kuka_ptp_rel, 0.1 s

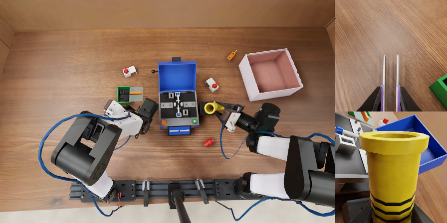R joints -12 92 16 46 -62 -65, 302 -165 94, 59 77 -24, 72 -37 59, 34. L joints -29 107 41 -20 -58 -87, 301 250 26, 43 73 -53, 87 -49 3, 19. Camera 63 31 787, 31 -1 -95, -1 -100 0

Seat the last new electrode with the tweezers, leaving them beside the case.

R: GRIP(21.7)
L: PTP_REL {A1 -0.01, A2 0.15, A3 -0.18, A4 0.68, A5 -0.02, A6 0.24}
L: GRIP(18.5)
